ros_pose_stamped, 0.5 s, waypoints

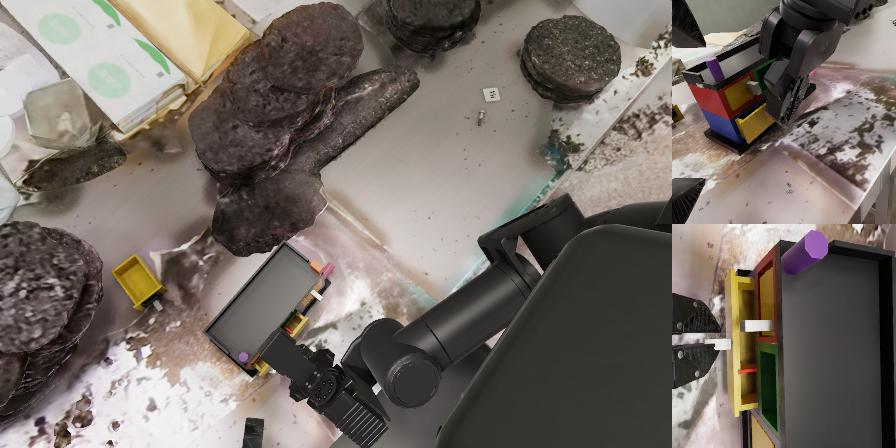R 266 78 43, 49 4 -87, 8 -100 0, 10. L 228 197 129, 59 -59 -56, -25 52 -82, 108. Camera 178 68 946, 22 -23 -95, -72 -69 0
right_pose: {position: {x: 0.2665, y: 0.0775, z: 0.0434}, orientation: {x: -0.967, y: -0.039, z: -0.253, w: 0.011}}
right_gripper: {position: 0.0102}
left_pose: {position: {x: 0.2282, y: 0.1967, z: 0.1292}, orientation: {x: -0.257, y: 0.844, z: -0.416, w: 0.222}}
left_gripper: {position: 0.1080}

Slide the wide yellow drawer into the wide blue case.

right_pose: {position: {x: 0.2812, y: 0.0787, z: 0.0434}, orientation: {x: -0.967, y: -0.039, z: -0.253, w: 0.011}}
right_gripper: {position: 0.0079}
